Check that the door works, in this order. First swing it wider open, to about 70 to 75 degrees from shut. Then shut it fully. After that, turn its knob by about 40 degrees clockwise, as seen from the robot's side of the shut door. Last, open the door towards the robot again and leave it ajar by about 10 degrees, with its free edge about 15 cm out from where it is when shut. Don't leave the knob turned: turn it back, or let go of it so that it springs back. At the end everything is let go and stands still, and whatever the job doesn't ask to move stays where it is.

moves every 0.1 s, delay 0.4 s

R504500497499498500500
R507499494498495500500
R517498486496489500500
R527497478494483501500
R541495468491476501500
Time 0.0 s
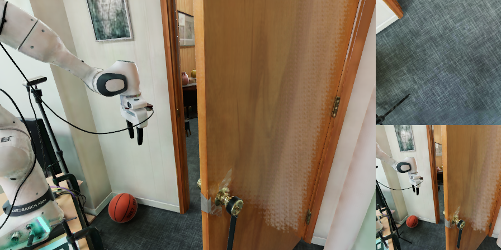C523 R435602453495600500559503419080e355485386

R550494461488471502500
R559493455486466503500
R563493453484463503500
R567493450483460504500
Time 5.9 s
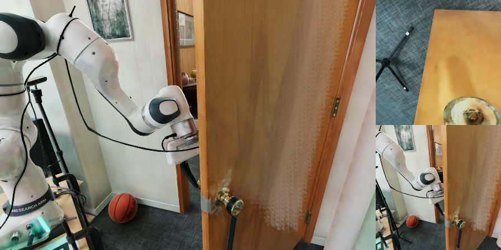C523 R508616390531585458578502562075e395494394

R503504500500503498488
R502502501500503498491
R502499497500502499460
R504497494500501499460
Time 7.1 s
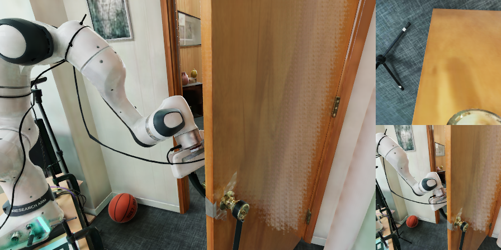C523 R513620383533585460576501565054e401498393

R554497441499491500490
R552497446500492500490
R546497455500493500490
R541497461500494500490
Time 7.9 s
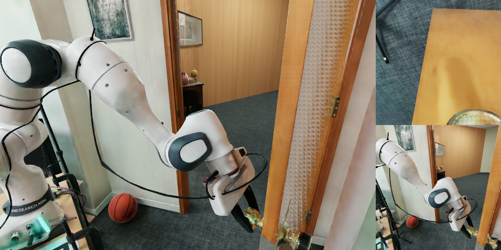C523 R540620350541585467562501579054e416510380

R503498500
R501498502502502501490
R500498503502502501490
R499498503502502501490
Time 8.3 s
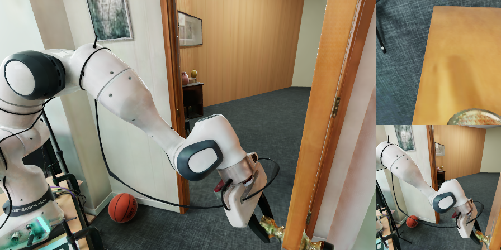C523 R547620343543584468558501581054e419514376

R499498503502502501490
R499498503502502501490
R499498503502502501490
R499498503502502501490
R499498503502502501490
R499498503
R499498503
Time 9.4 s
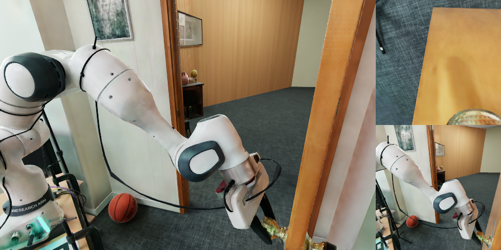C523 R547620343542585469558501581054e420515375

R483499517501505500490
R473499526501507500490
R459500541500509499490
R448500553500511499490
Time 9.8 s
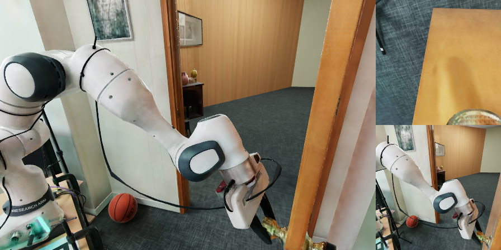C523 R547620343542585469558501581054e420515375

R436500568501512499490
R429500579502514499490
R423500591503515499490
R421500599504517498490
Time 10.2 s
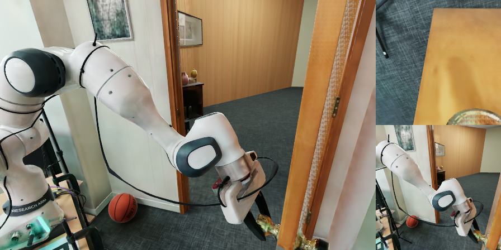C523 R543620347540585466562502578054e418512379

R421500608504517497490
R423500613504518496490
R428499616504518496490
R434499617504518495490
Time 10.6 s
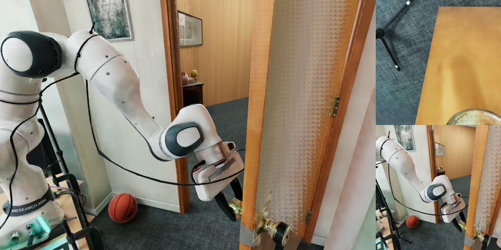C523 R527620363535585460570505571054e409504388

R441499615504517495490
R448499611504516495490
R456499605503515496490
R462499599503514497490
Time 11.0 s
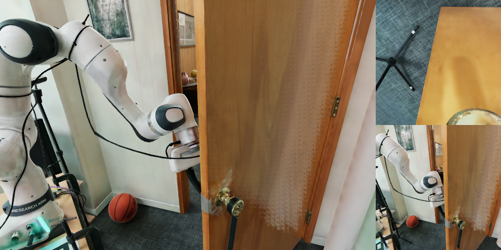C523 R507620392527585454581506558054e399497397

R469499590501512498490
R474499584500511499490
R479499575499510500490
R482499569499509500490
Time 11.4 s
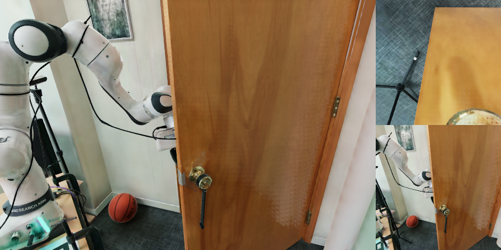C523 R490620428521585452591501542054e395497407

R486499559499508500490
R488500552499507500490
R491500542499505500490
R493500534499504500490
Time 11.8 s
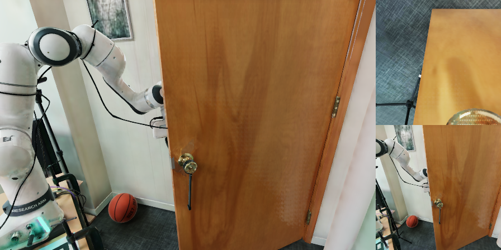C523 R484620452516586451595500532054e396501415

R495500523499503500490
R496500515
R498500508499501500528
R498500504499500500528
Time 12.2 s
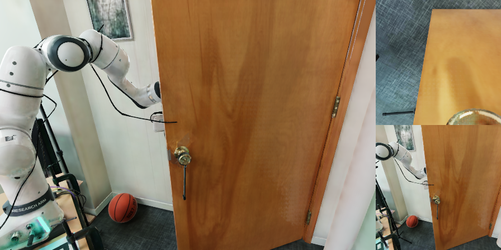C523 R481620464513586450597500526054e398505421

R499500502498500499523
hold
R502502497
R503502497
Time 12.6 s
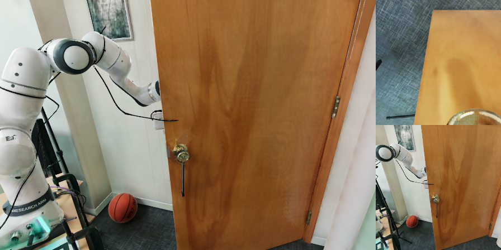C523 R480620469511586450597501523076e399507424

R503503496
R503503497
R503503497
R503503497
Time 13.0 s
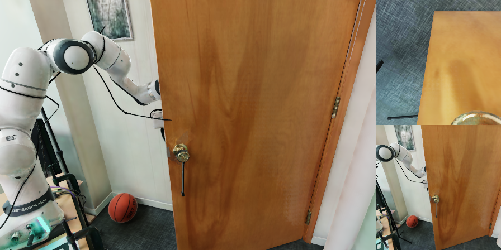C523 R479620470511586450597501524079e399507424

R503503497
R503503497
R503503497
R504502497
R504502497
R504500498
R504500498
R504499498
R504499498
R504499499
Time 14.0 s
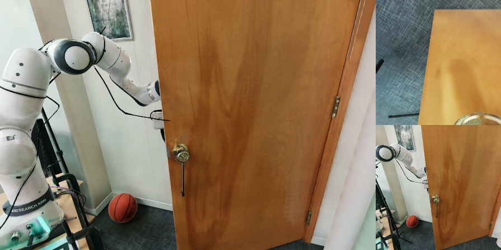C523 R479620469511585449597501523079e399507425

R504499499
R504499499
R504499499
R504499499
R503499499
R502500500
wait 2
R501496502
R500491505501500500500
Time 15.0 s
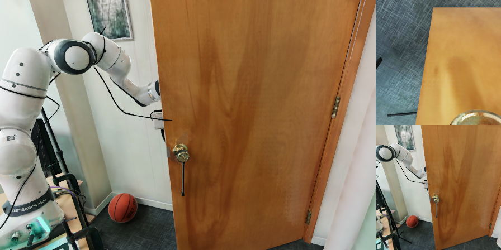C523 R480620469512585449597500523079e399507425

R497479511502500501500
R493469516503500501500
R480458520506500502500
R467450522509499504500
R445450515512499506500
R428452507515499507500
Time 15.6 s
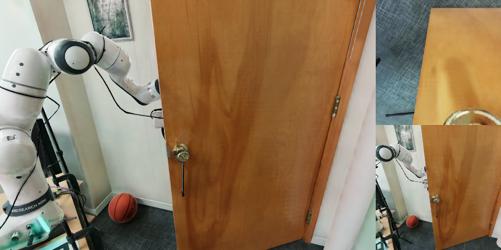C523 R481618471513585449597499524079e398507425

R413462487518498507500
R404470471521498507500
R406481451525497507500
R409488436527497506500
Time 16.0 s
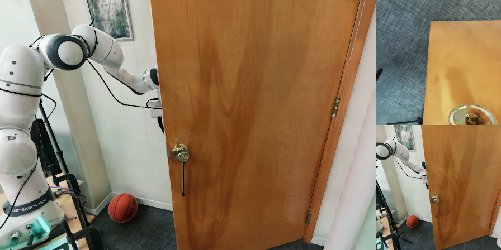C523 R474606479512589455597498522079e393502421

R423494419529498505500
R436497408531498505500
R457500402533499504500
R473502401534499503500
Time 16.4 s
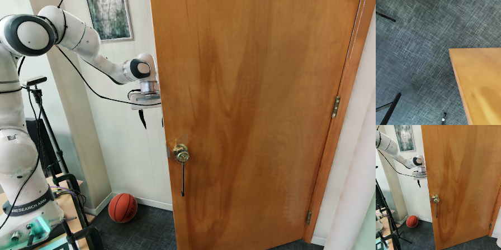C523 R451597476504596472598502522079e377490406

R495504408534499503500
R512505418534499502500
R531506434531499501500
R546507447529499501500
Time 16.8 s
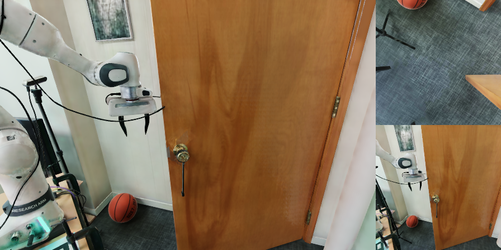C523 R436595452495600497597505522079e356486381

R559508465524499500500
R569509477519499500500
R576509492514498500500
R578511501510497500500
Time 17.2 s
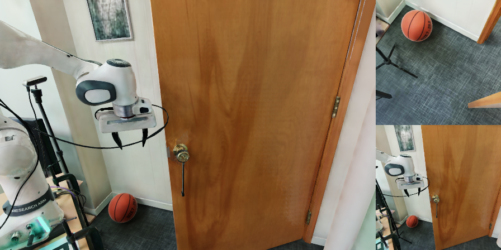C523 R441596424489594531597504523079e348489363

R575511507507497501500
R572511510505497501500
R566511510503497500500
R561511509502497499500
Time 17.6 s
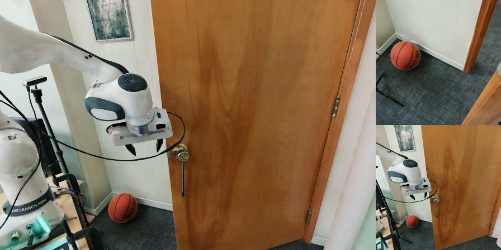C523 R457597418489587549598501521079e359489365

R552510507501497499500
R544509505502497499500
R535508502502498499500
R529506499503499499500
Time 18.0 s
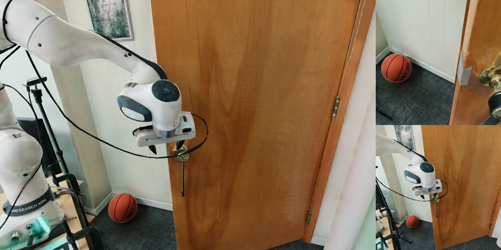C523 R475599421487582555598501521079e378488383

R521504498503499499500
R515502498503499499500
R510501498503499499500
R506500498504500499500
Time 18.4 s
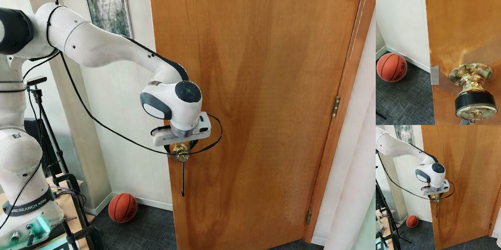C523 R488601425485582555597502523079e390493399

R504500498504500499500
R503500497504500498500
R503499497504500498500
R503499498504500498500
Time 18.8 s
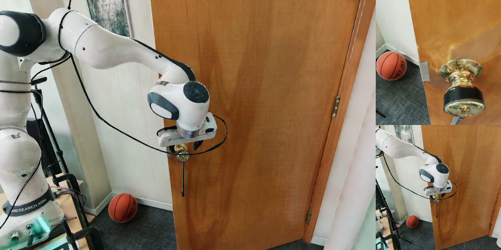C523 R491602425484583554597503524079e393495403

R503499498504500498500
R503499498504500498500
R503499498504500498500
R503499498504500498500
R503499498504500498500
R503499498503500499500
R501499499
R500499500
hold
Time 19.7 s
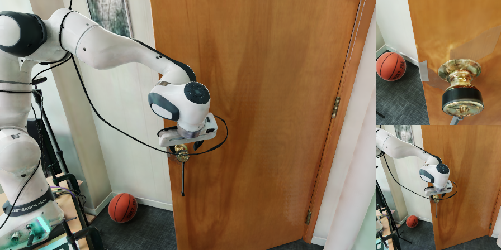C523 R491602425485582555597502524079e394495403

R500500502
hold
hold
hold
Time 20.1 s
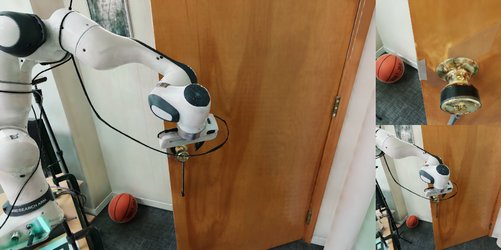C523 R491602424485581556597501524079e394495402

hold
R499503504501500500500
R498506507502500500500
R496514514504500501500
R494521519505500502500
R492528523506500502500
R490533524506500502500
R489533523506500502500
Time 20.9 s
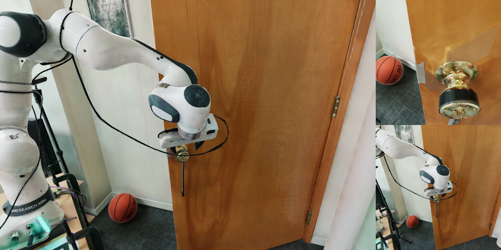C523 R492602426486580558597500524079e395496403

R490531522506500502500
R491527519505500502495
R491523516505500502495
R492518512504500501487
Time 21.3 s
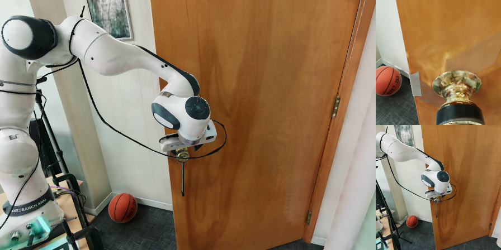C523 R490609434484575564597500525079e398499406

R493514509503501501489
R494510506502501501486
R494507504501501501491
R496505502501501500487
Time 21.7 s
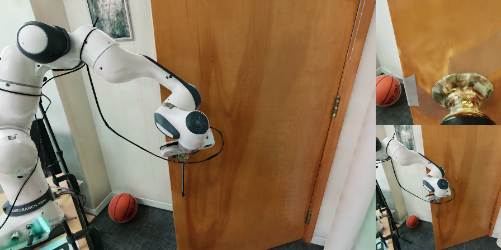C523 R489616440483572567597500525073e401501409

R498505501500501499491
R499503505500502499460
R497501510499503499460
R494501524499505499460
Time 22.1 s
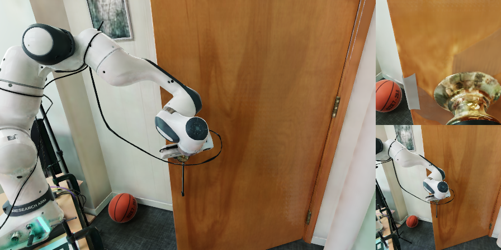C523 R487618442481570569597501525056e403503410

R490501538499507499490
R487501556498509498490
R484501570498511498490
R484501582498513498490
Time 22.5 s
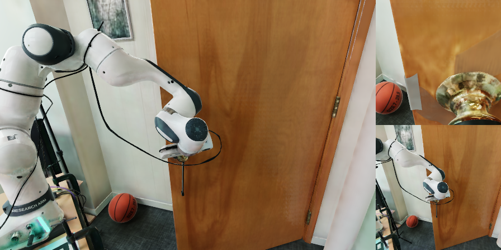C523 R487618443481569570597502525054e402502410

R484501589497514498490
R487501593497514498490
R489501593497514498490
R493502592497514498490
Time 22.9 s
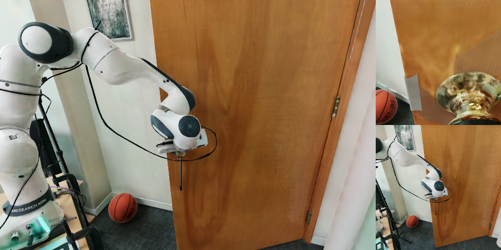C523 R483618458486568572598502518054e398501412

R496502590497514499490
R499502588497513500490
R501502587497513500490
R503502585497513500490
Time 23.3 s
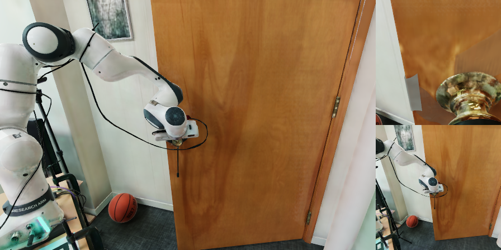C523 R479618485496568573600501505054e393500418

R505502584497513500490
R508502581497513500490
R509502579498512500490
R510502574498511500490
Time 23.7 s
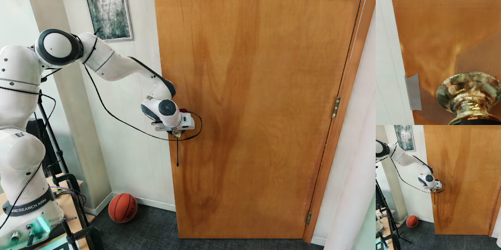C523 R479618509505568573600500493054e391504427

R511502571498511499490
R512502565498510499490
R512503560498510499490
R512503553498509498490
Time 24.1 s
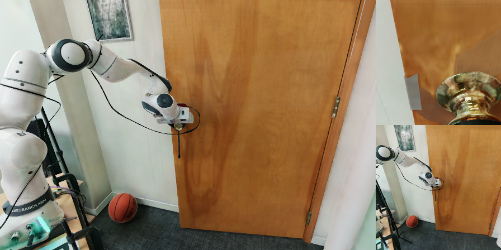C523 R481618530511569572599502483054e391512437

R511503547497508498490
R510503540497507498490
R509503535497506498490
R508503528497505497490
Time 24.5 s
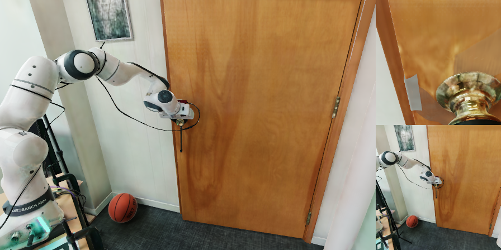C523 R484618546516569571597503475054e391520445

R506503524497504496490
R505503519497504496490
R505503517497503496490
R504503515496503496490
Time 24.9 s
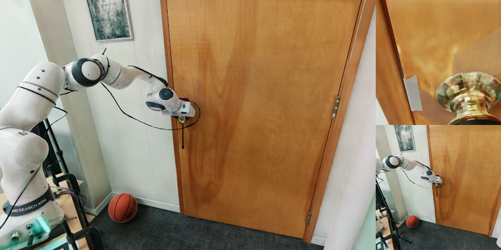C523 R486618555518569570596504471054e392527449

R504503514496503496490
R503503511496503495490
R502503508496502495490
R502503506496502495490
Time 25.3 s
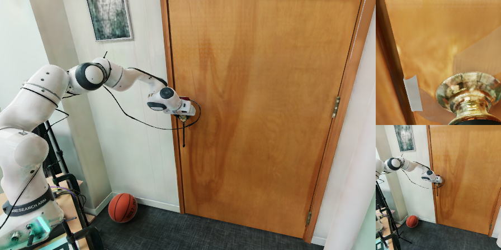C523 R488618560519568570595505469054e392531452

R501503506497502495490
R501503506497502495490
R502503506497502496490
R502503506497502496490
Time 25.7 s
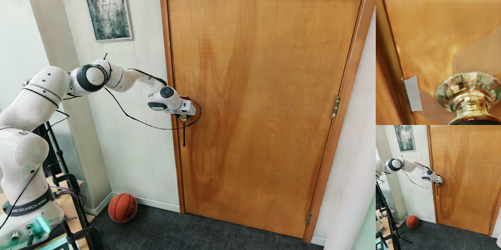C523 R488618561520569570595505468054e393533453

R502503506497502495490
R502503506497502496490
R502503506497502496490
R502503506497502496490
R502503506497502496490
R501503506497502496490
R501503506498502499490
R501503506499502502490
R501502505502502510490
R500502505504502517490
R499501505507501525490
R499500505509501530490
R499500505510501533490
R499499505510501533490
